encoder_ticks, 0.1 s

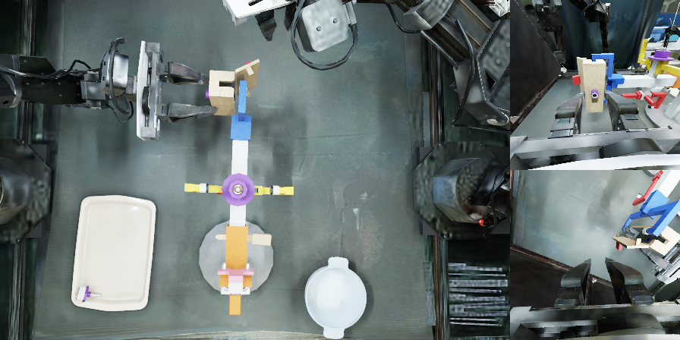R joints -34 31 -44 6 111 -148, 240 -62 221, -16 -8 -98, -46 89 0, 27. L joints 38 11 49 44 -69 -20, 154 42 166, -4 -100 1, -100 4 1, 37. Camera -3 -2 699, 7 -5 -100, 0 -100 5
1665,2404,1545,2116,3310,365,27,2481,2168,2608,2543,1261,1816,37

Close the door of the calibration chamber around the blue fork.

1665,2404,1545,2116,3310,365,28,2475,2173,2607,2540,1260,1819,0
